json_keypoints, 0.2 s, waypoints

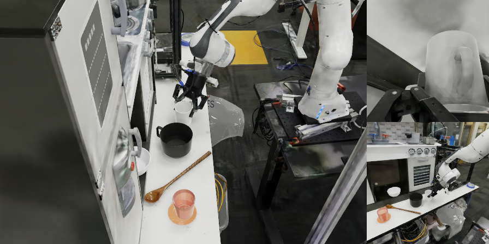R 605 48 89, 45 51 -73, -76 65 -2, 68. Camera 741 1086 1069, -9 -71 -70, -99 13 0
{"arm": {"points": [551.1, -12.6, 177.5, 639.0, 19.7, 90.4, 571.8, 76.9, 88.5]}}

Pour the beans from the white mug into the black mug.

{"arm": {"points": [545.8, -17.8, 156.3, 618.9, 29.1, 70.1, 583.0, 60.3, 69.8]}}
